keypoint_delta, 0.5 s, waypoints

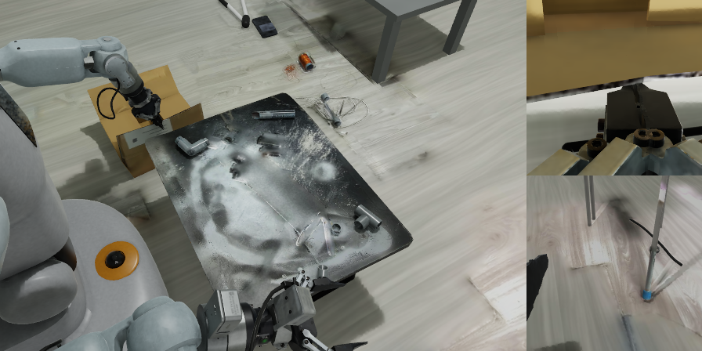R 145 648 246, 94 27 21, 22 1 -98, 92. L -317 931 946, 28 96 8, 80 -28 54, 0. Camera 1096, 0 78 63, 100 0 0

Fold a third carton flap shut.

R500500500 L455548565498501501498501501
